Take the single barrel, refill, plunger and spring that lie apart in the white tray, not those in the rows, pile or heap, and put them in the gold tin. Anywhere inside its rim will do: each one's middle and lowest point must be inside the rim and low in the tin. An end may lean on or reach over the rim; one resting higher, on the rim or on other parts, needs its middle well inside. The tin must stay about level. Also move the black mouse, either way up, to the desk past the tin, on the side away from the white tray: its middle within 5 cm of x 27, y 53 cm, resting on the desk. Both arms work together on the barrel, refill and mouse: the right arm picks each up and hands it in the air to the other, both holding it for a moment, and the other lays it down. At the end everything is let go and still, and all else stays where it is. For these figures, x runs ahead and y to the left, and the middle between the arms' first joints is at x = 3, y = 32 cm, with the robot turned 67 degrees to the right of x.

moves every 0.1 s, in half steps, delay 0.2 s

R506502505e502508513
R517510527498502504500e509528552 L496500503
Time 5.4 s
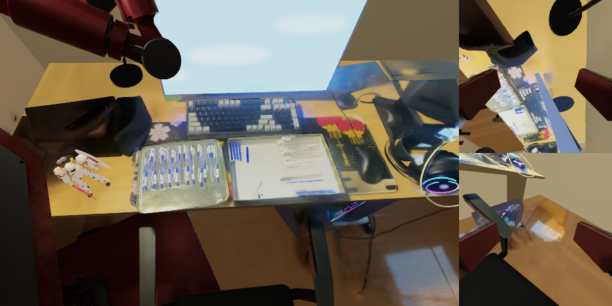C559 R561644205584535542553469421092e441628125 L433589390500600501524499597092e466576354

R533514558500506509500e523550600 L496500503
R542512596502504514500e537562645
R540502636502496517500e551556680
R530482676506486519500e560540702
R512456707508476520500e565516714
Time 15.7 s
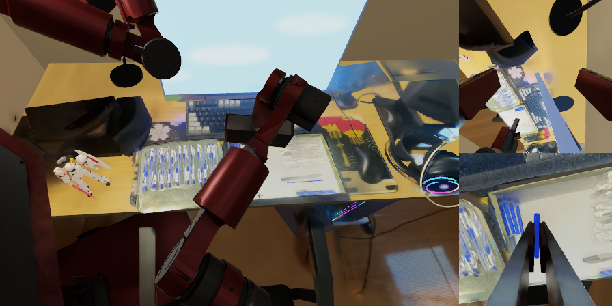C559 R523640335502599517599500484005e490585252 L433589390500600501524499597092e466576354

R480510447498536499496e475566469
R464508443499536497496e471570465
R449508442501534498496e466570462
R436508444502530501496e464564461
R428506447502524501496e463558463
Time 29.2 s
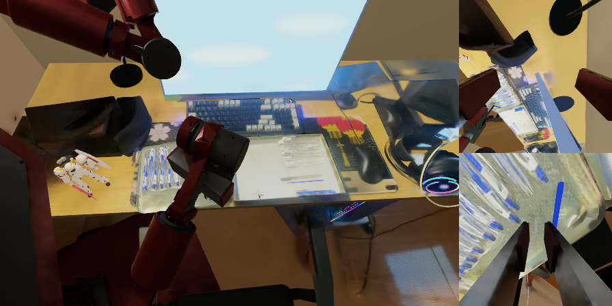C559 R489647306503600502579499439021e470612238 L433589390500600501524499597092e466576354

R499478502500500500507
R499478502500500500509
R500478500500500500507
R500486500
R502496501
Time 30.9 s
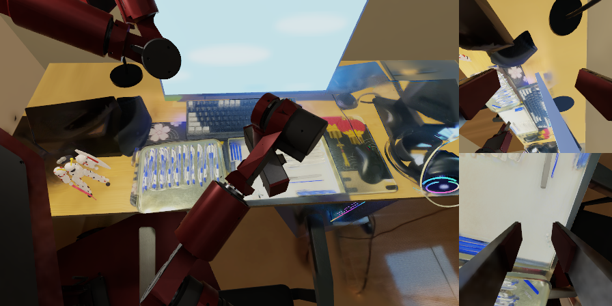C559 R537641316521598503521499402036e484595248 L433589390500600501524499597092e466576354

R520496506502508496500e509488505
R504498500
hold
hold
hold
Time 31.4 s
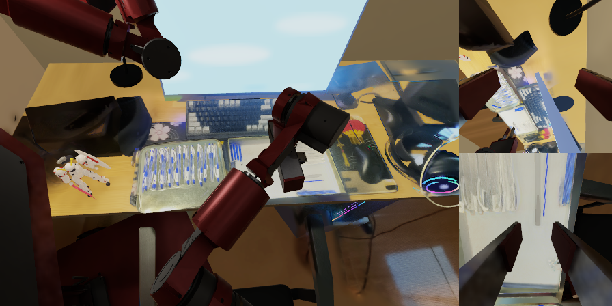C559 R545640317524597503511500401036e488590250 L433589390500600501524499597092e466576354

R500504500500500500486
R503508499500500500486
R503510499500500500494
R503508499
R501508498
R501506498
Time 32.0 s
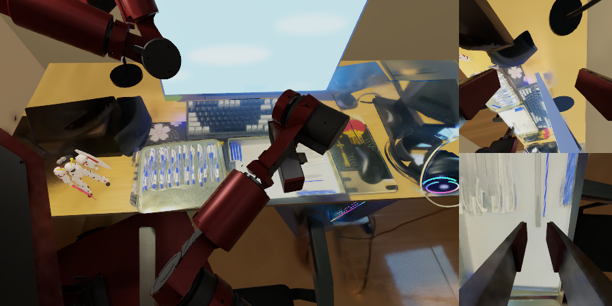C559 R545641317524597503511500401023e488590249 L433589390500600501524499597092e466576354

R503506499
R503506499
R501506498
R500504500
R500504500500498500500
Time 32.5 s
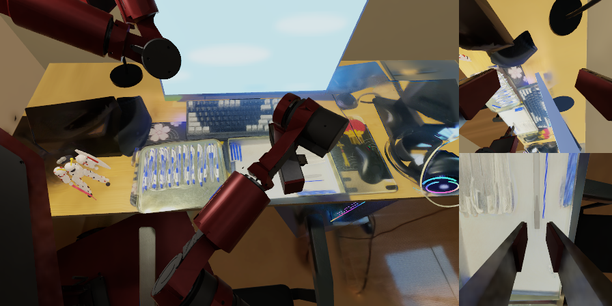C559 R546643317524597503511500401022e488591249 L433589390500600501524499597092e466576354

R503506499
R501506498
R500506500
R500506500
R500506500
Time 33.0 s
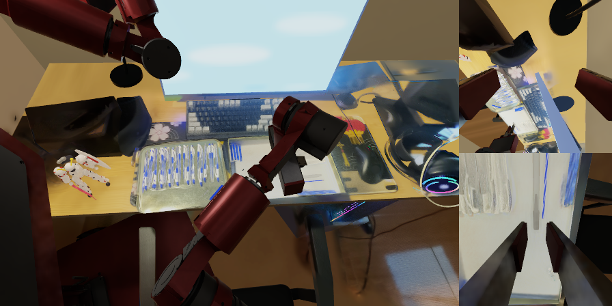C559 R546644316524597503512500401022e488592249 L433589390500600501524499597092e466576354

hold
hold
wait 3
R502510501
R502518501
R500516500
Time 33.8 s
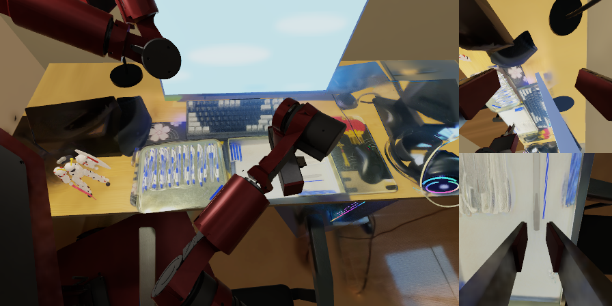C559 R546646317524597503512500401022e488592248 L433589390500600501524499597092e466576354

R498514499
R500510500
R500510500
R500512500
R500512500
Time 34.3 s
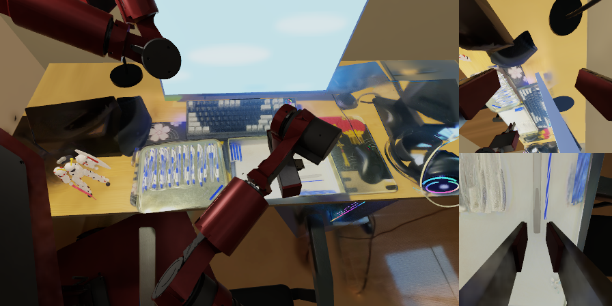C559 R546649317524597503512500401022e488593248 L433589390500600501524499597092e466576354

R500506500
hold
R501502498500500500478
R500500500500500500478
R498498499500500500492
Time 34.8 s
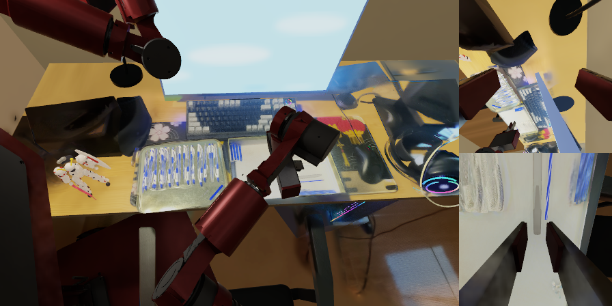C559 R546650317525597503513500401008e488593248 L433589390500600501524499597092e466576354

R500496500500500500493
R500500500500500500493
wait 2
R500490500
R500480500
R501478498
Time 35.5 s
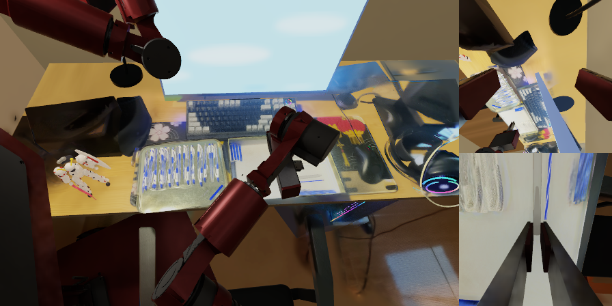C559 R546650316524597503512500401008e488593248 L433589390500600501524499597092e466576354

R500476500
R500478500
R500478500
R500476500
R500476500
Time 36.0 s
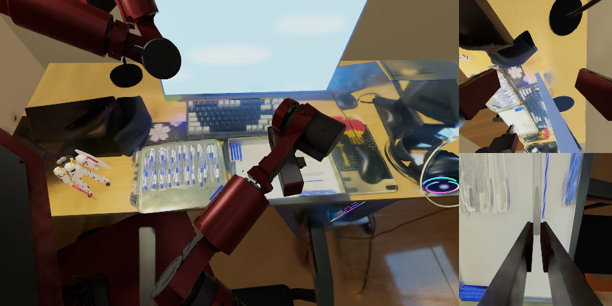C559 R546644316524597503512500401008e488592249 L433589390500600501524499597092e466576354

R500478500
R500478500
R500486500e494488508
R500496500e493492505
hold
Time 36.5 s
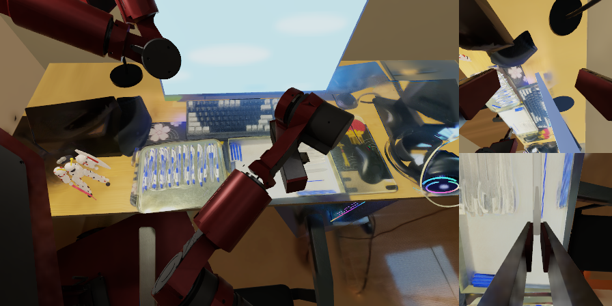C559 R546639316524597503512500401008e488590250 L433589390500600501524499597092e466576354

hold
hold
R498500499499498502493e502500501
R496502495499492502493e499506497
R488504492499486502493e493518492
R480504487498478504493e488524489
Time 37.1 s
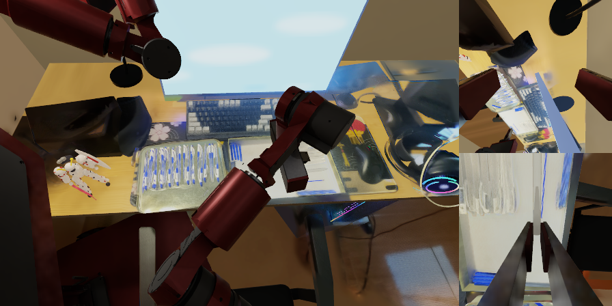C559 R545639316524597504515500401008e487591250 L433589390500600501524499597092e466576354

R473504483498470504493e485530485
R465506480498466504493e480536483
R457506478498460504493e477538479
R450504479500454504493e475540478
R443502479500452504493e474540475
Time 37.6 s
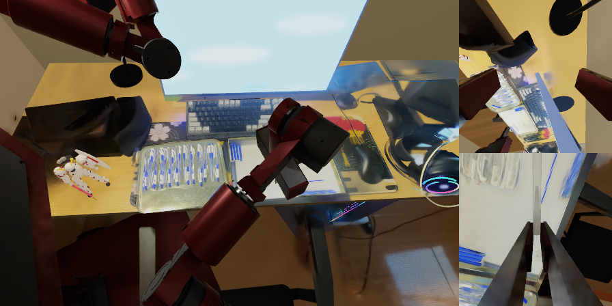C559 R537639312519598508544499410008e482598246 L433589390500600501524499597092e466576354

R437500478501450503493e471540474
R432498478502448501493e467540472
R430498479503448499493e467538472
R430496479503450499493e469536473
R432494478503454499493e470530475
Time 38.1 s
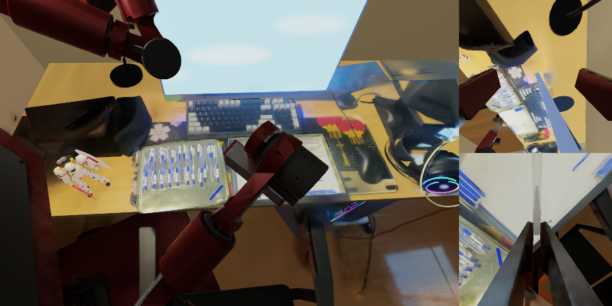C559 R520639307512598517581500441008e475608239 L433589390500600501524499597092e466576354

R439494482504458497493e472526476
R447496484504464497493e476522481
R462498487503474499493e483516485
R477498492502486501493e490508493
R490500497e496502498
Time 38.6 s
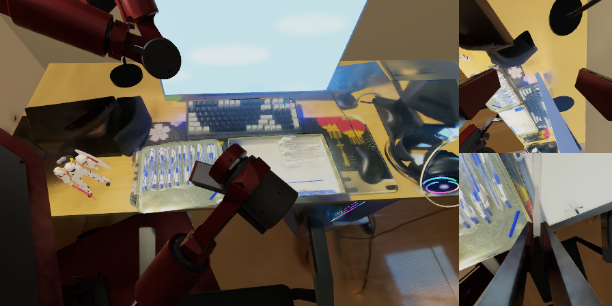C559 R505637302507597524596500473008e468615234 L433589390500600501524499597092e466576354

hold
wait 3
L499500502e500502500
L497496505505498503500e499506497
L495492509512496508500e497512492
L494488512517494511500e498516487
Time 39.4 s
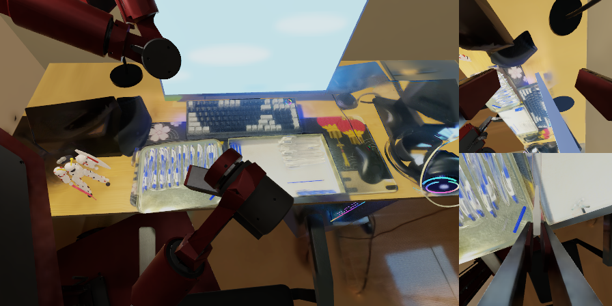C559 R504637302506597524597500475008e467615233 L433589390500600503524498597092e466577353

L492484516523492512500e497518485
L493480519529492513500e496522482
L495474518532492512500e495526479
L499468515535490511500e494524477
L502462514538490509500e494526472
